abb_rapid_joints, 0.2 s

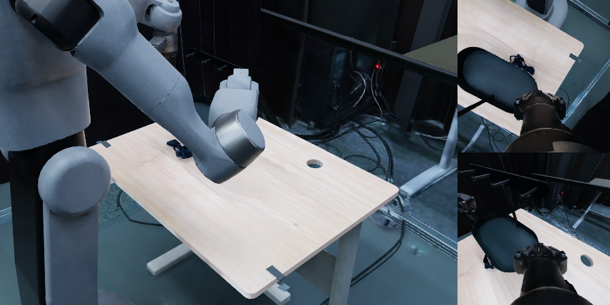R joints -31 69 -31 76 42 -35 2, 599 37 114, 55 48 -69, 66 -75 1, 5. L joints -2 -40 66 -77 21 -25 64, 506 297 114, 0 -1 -100, -49 87 -1, 2. Camera -279 -893 816, 56 64 -53, 75 -66 0
T_ROB_R: MoveAbsJ [-31.1,68.7,-30.7,76.3,41.6,-35.3,2.0], vmax, fine, tool0;
T_ROB_R: g_MoveTo 4.9;
T_ROB_L: MoveAbsJ [-1.8,-40.5,66.0,-76.7,21.0,-25.3,63.9], vmax, fine, tool0;
T_ROB_L: g_MoveTo 2.2;

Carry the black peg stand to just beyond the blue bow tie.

T_ROB_R: MoveAbsJ [-29.6,72.7,-31.7,69.4,40.8,-33.0,1.2], vmax, fine, tool0;
T_ROB_R: g_MoveTo 0.0;
T_ROB_L: MoveAbsJ [-0.9,-43.2,66.3,-69.4,22.9,-29.1,60.8], vmax, fine, tool0;
T_ROB_L: g_MoveTo 0.0;
